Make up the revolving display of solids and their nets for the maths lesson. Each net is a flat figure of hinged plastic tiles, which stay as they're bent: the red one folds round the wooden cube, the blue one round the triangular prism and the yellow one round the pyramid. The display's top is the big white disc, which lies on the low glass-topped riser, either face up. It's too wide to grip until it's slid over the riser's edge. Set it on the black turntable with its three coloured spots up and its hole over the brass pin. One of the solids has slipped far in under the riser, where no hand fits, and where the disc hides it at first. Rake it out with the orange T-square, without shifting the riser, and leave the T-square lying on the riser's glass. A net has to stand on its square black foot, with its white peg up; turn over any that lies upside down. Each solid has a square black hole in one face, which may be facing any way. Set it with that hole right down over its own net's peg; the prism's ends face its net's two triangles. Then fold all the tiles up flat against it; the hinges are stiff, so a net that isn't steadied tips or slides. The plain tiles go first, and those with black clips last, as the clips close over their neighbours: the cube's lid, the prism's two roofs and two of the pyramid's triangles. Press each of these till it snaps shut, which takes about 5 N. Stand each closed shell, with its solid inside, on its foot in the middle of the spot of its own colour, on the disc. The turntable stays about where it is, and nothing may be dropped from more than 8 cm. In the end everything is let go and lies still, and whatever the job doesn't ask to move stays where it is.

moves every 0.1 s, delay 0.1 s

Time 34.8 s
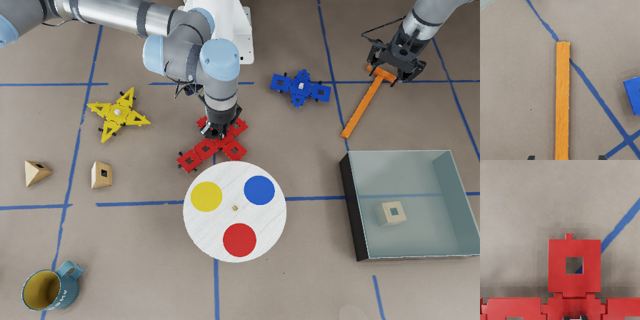C566 R496697355499600501573500568013 L610676392500600500417500556063

R502499501
R502499501
hold
hold
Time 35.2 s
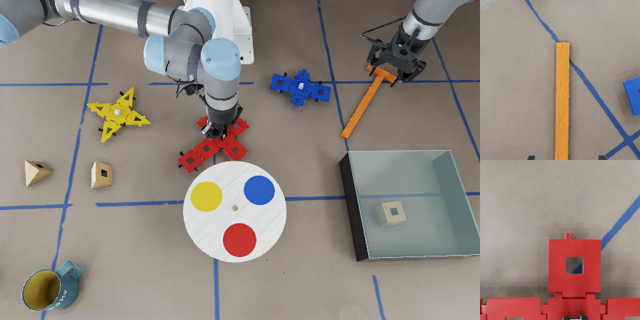C566 R497697355500600501573500568013 L610676392500600500417500556063

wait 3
R499501500
R499502500
R499502500
R499502500
hold
hold
R499502499
R499502499
R499502500
hold
hold
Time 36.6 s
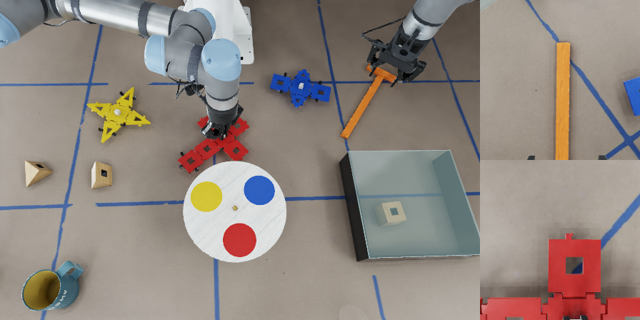C566 R497698355500600501573500568013 L610676392500600500417500556063

hold
hold
R500501500
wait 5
R501501500
R501502500
hold
hold
hold
